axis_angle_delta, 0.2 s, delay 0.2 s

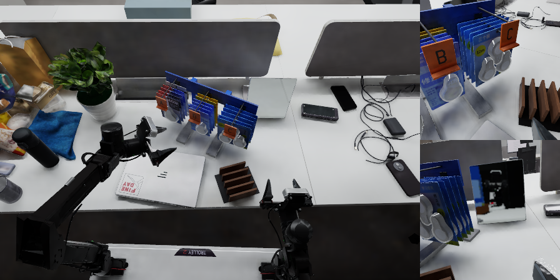R 247 -287 188, 100 7 1, 7 -99 -12, 88. L 366 99 251, 46 -85 -27, -88 -48 1, 87. Camera -103 -48 987, 54 0 -84, 3 -100 1

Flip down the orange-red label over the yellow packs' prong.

done
